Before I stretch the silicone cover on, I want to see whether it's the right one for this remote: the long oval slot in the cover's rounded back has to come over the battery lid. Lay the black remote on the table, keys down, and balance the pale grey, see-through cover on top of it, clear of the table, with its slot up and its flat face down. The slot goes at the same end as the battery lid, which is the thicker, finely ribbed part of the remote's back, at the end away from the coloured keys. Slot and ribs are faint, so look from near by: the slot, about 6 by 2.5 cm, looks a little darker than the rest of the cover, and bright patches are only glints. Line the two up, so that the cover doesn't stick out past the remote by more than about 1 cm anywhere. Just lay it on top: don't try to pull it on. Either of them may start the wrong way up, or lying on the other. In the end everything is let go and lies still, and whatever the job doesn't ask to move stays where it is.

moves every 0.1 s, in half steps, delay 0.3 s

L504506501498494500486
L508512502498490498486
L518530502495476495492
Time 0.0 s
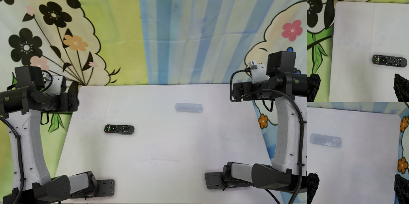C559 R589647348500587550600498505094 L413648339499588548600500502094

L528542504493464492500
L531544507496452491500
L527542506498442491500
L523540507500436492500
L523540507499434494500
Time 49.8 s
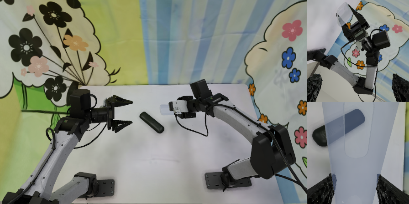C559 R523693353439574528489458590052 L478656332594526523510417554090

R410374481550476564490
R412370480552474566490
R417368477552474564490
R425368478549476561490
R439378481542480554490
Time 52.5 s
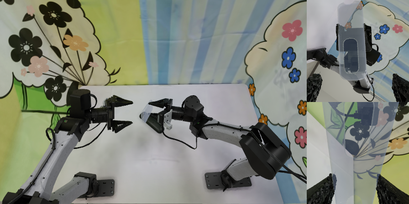C559 R492670343403507524508419558052 L478656331594526523510417555090

R496468489508496510490
R498468491508496510490
R498468491508496510490
R498468491508496510490
R498468491508498510490
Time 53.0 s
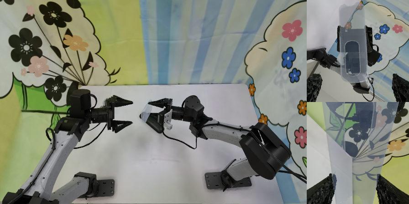C559 R492669343403506523509419558052 L478656331594526523510417555090

R498468491508498510490
R497470493508498510490
R499472494508498510490
R499472494509498508490
R499476494507498508490
R499478494507498508490
R499478494507498508490
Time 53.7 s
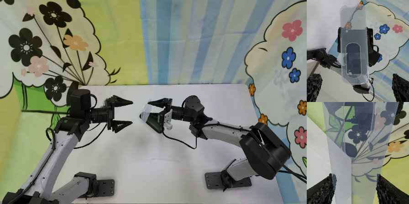C559 R492668342403504523510418557052 L478656331594526523510417555090

R499478494507498508490 L508502502
R499478494507498508490 L516504503498498500500
R499478494505498507490 L533510509
R499482496505498505490 L541516517500494502500
R499484496503498505490 L532520523499490504500
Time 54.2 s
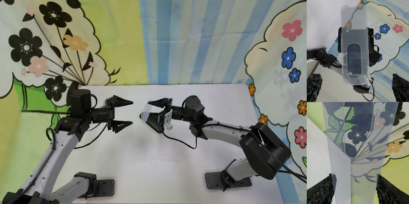C559 R492667342403503522510418557052 L479656331594526522510417555090

R499484496505500505490 L526524532499488504500
R499484496505500505490 L522528539499486504500
R499484496505500505490 L525532538499488504500
R500484498 L521532537499488504500
R500484498 L515528534501488504500
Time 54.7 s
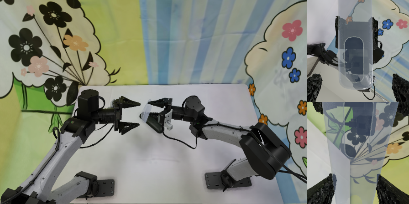C559 R492667342402503522510418556052 L486655329595525518511418556090

R500484498 L513526533502488502500
R500486498 L514528531501488504500
R500486498 L514530531501488504500
R500486498 L512530531501488504500
R500486498 L510528533502488502500
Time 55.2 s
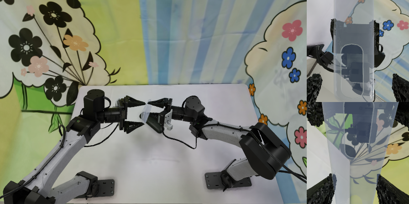C559 R492667342402502522511418556052 L490657330595526519511419557090

R500486498 L506526530502490502500
R500486498 L502524529501490504500
R500490500 L501524527501490504500
R500492500 L501522527501490504500
R500492500 L501522525501490504500
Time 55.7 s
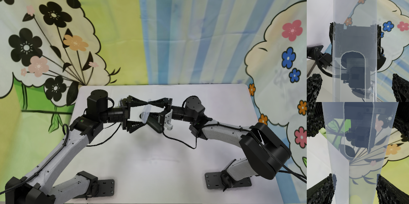C559 R492666342402501522511418555052 L493658331595526519510419557090

R500494500 L499522524501490504500
R500494500 L499522524502490502500
R502494500 L499522524502492502500
R500494500 L499522524502492502500
R500494500 L499522524501492504500
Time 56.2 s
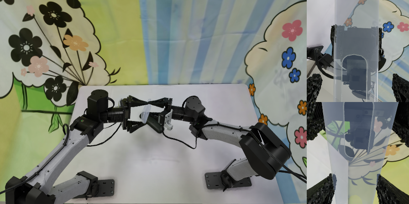C559 R492666342402501522512417555052 L493658331595526520510419557090

R502494500 L499522524501492504500
R502494500 L499522524501492504500
R502494500 L499522524501492504500
R502494500 L499522524502492502500
R502494500 L498518520504492503500
R502494500 L497512514504494501500
R502494500 L498506512504494501500
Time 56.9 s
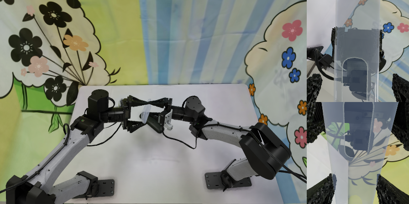C559 R492666341402501521512417555051 L493659332594527520511419558090

R500494500 L498506510
R502496500 L498506510
R500496500 L498506508
R500496500 L498506508
R500494500 L499506506
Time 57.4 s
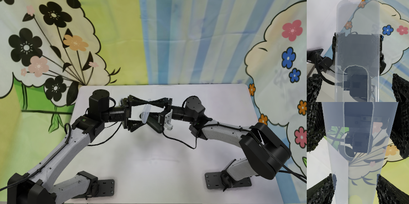C559 R492666341402501521512417555051 L493660334594527522510419558090

R500494498 L499506506
R500494500 L499506506
R500496500 L499506506
R500494498 L498508508502498500460
R500494498 L496510509502498500460
R500496498 L496506507500498500469
R500494500 L498508508500498500488
R500494500 L499508506500500500490
R500494500 L499506506500500500490
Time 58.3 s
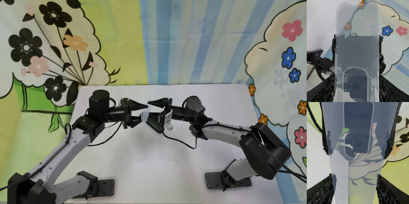C559 R492666341402501521512417555051 L493660334594527523510418557052

R500494500 L499506506500500500490
R500494500 L501506504
R500494500 L499506504
R500494500 L499506504
R500494500 L499506506
R500494500 L501506504
R500494500 L499506504
R500494500 L499506504
R500494500 L499506504
R500494500 L501506504
R500494500 L499506504
R500494500 L499506504
R500494500 L499506504
R500496500 L499506504
R500494500 L501506504
R500496500 L499506504
R500494498 L499506504
R498494498 L500506502
R498494498 L500506502
R498494498 L500506502
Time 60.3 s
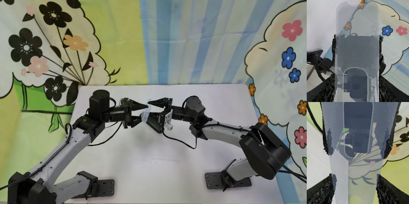C559 R492666342402501522512417555051 L493660334594527522510418557051

R498494498 L500506502
R498494498 L500506502
R498494498 L500506502
R498494498 L500504502
R498494498 L498504502
R498494498
R498494498
R498494498500498502530
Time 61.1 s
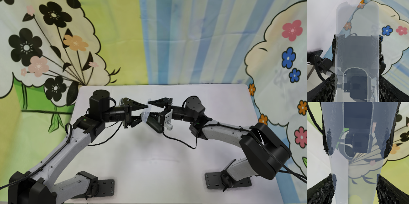C559 R492666342403501522512417555051 L493660334594526522509418557051

R498494498500498502530
R500496500500500500520
R501512506 L498492498
R500518508 L498490498
R500518508 L498490498
R500518508 L498490498
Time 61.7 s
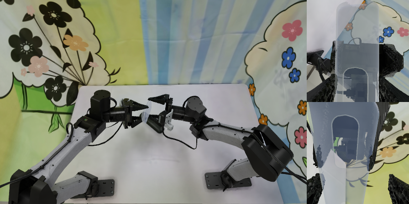C559 R492663341402498522514417554080 L493662335594527522510419558051

R500518508 L498490498
R507518506 L498490498
R515518505 L498490498
R545518501497500495500 L498490498
R573520495497500495500 L498490498
R566522495495502495500 L498492498
R568524508489504494500 L500498500501498504490
R568534518484504490500 L500502502500498508490
R576544526478504489500 L502504502502498511490
R580546539472508488500 L505510505501496516490
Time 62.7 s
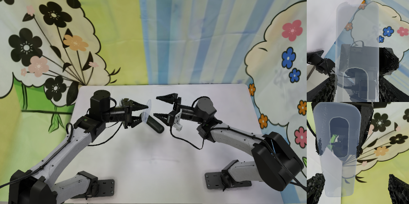C559 R501659340403495523517415551080 L493662335594527522510419558051

R571548541466508487500 L507518508501496523490
R570550547462508488500 L508528510500496529490
R551544537466506489500 L509530508497498524490
R551532541467506491500 L508542510494496527490
R556522546469508493500 L506550509493494531490
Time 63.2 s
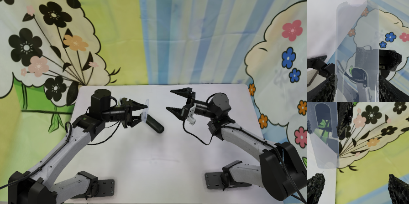C559 R515656346405495530520417552080 L492663336590534526515419557051

R568516557468510495500 L508550512495494536490
R556522546470508496500 L506540509496496530490
R552526544468506495500 L506542511496496530490
R557532549464508495500 L504546511495496532490
R569530559462510496500 L508548512495494536490
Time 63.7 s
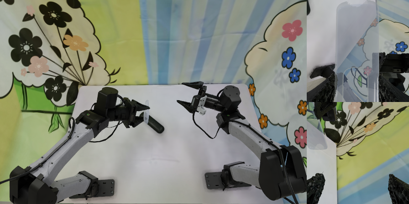C559 R527655355407500538524421557080 L493668337583549528526423558051

R557538551464510497500 L506542509496496530490
R555544548462508496500 L504544509495494532490
R559544551462508498500 L502548511495494536490
R571538562464510499500 L503550513494492538490
R566540555466510497500 L503558515495492546490
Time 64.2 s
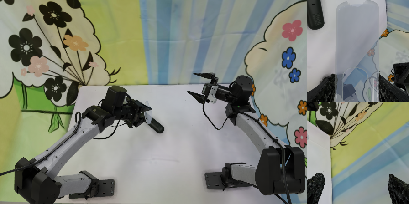C559 R538651364411503545528426561080 L494673339573562529537429559051

R552544544468506497500 L501566515495490552490
R532548525472502498500 L501572516494488558490
R519550516476500499500 L497576516494488560490
R511552508477498501500 L490578516495486562490
R511548508480498500500 L487576516495484564490
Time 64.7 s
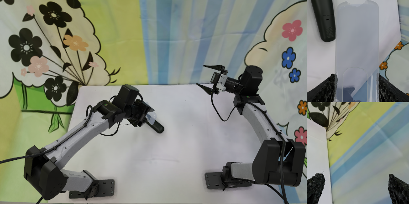C559 R549648373414508551533431565080 L496680341556577530550439561051

R510546510482498500500 L485576513495482564490
R510546510482498500500 L483574513495482564490
R510546510482498500500 L480576510495480564490
R510546510482498500500 L476574509494480566490
R512546511482498500500 L474574507494480566490
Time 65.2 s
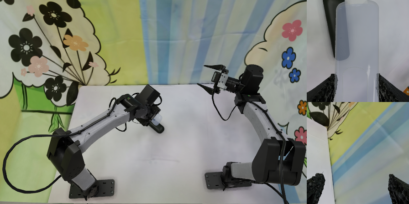C559 R550649373414509551533433567080 L498690345526591532565459564051

R512544513482500500500 L473570504494482566490
R512544513484500501500 L468556495495484554490
R512544513484500499500 L465548491496488546490
R512544513484500499500 L464542488496488540490
R512544513484500499500 L471540492497490536490
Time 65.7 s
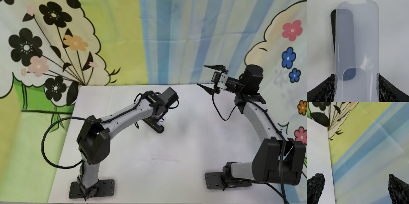C559 R550649373414509550532433567080 L501701350496595532570480569051

R512544513482500500500 L475542491497492534490
R512544513482500500500 L474542486495494534490
R509538508484500501500 L477538485496494530490
R507528506488498500500 L476538487497494526490
R507526506490498500500 L477538485495494523490
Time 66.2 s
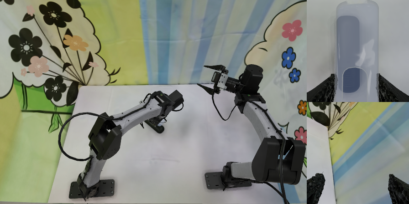C559 R550651373414510551532434568080 L499705351482593531569490572051

R507526506490498500500 L477534485495496523490
R507526506488500500500 L477532485496496522490
R507526506488500500500 L479528485496496522490
R507526506488500500500 L479524485496496520490
R507526506490500500500 L479524485496498520490
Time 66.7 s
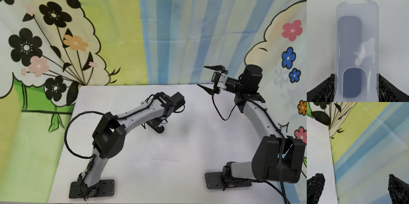C559 R550652374414511550532435569080 L499708351478593531568492573051

R507526506490500500500 L479524483496498520490
R507526506490500500500 L479524483496498520490
R507524506490500500500 L479524483496498520490
R507524506490500500500 L479526483496498520490
R507524506490500500500 L479526483496498520490
R507524506490500500500 L481524486496498518490
R507524506490500500500 L480520488495498515490
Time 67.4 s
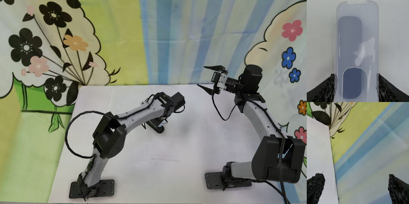C559 R550652374414511550532435569080 L499708351477592531568493573051

R505522505490500500500 L480520488495496515490
R504516503492498500500 L481520486495496515490
R500508500 L480520488495498515490
L482518488495498513490
L482518488495498513490
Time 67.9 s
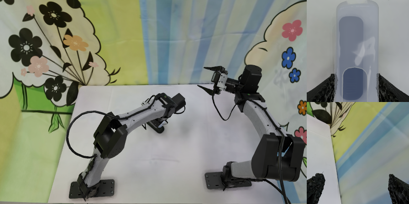C559 R551654374415513550532438571080 L499709350476592531568494573051

L482518488495498513490
L482518488497498514490
L484518488497498514490
L484516488495498513490
L486516489496498511490
